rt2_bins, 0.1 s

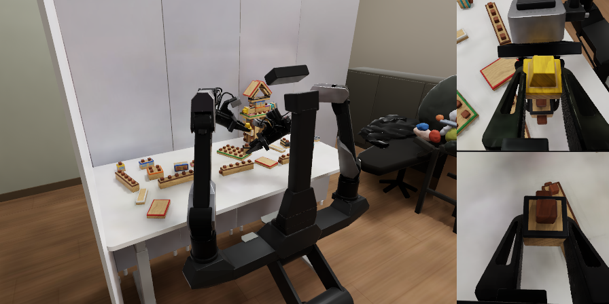R 286 -20 123, 30 82 -49, 93 -36 -3, 31. L 290 -12 222, -33 -84 -42, -92 38 -4, 31. Camera -638 602 613, 79 -45 -41, -49 -87 0

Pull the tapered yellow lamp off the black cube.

0 129 129 131 130 126 129 255 128 128 128 130 129 128 255
